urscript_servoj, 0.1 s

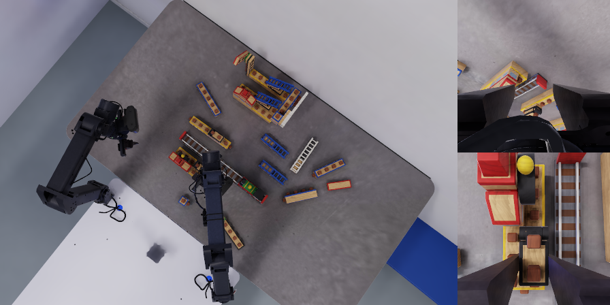R joints 41 124 103 -54 -13 135, 326 50 75, 0 34 -94, 100 -1 0, 31. L joints 14 79 72 -74 23 57, 266 311 183, 22 -34 -91, 70 71 -10, 46. Camera 296 -116 1526, 10 9 -99, 61 -79 -1
servoj([0.7193, 2.1702, 1.7969, -0.9439, -0.2268, 2.3488]) # right
rq_move(164) # right
servoj([0.2470, 1.3848, 1.2635, -1.2939, 0.3981, 1.0024]) # left
rq_move(122) # left

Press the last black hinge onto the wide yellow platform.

servoj([0.7198, 2.1705, 1.7892, -0.9321, -0.2267, 2.3518]) # right
rq_move(255) # right
